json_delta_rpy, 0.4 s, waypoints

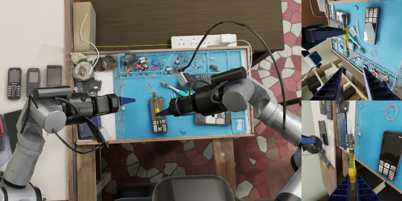R 300 15 123, -8 80 -59, 6 -59 -81, 13. L 337 110 172, 7 -77 -64, -5 64 -77, 41. Camera 225 52 1417, 9 -1 -100, -4 -100 0

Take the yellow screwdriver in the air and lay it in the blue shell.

{"right": {"position": {"x": 2.8, "y": -3.2, "z": -1.2}, "rotation": {"roll": 0.9, "pitch": 0.7, "yaw": -0.5}, "grip": 0.00}, "left": {"position": {"x": 2.6, "y": -85.0, "z": -51.7}, "rotation": {"roll": -4.6, "pitch": -0.2, "yaw": 0.6}}}
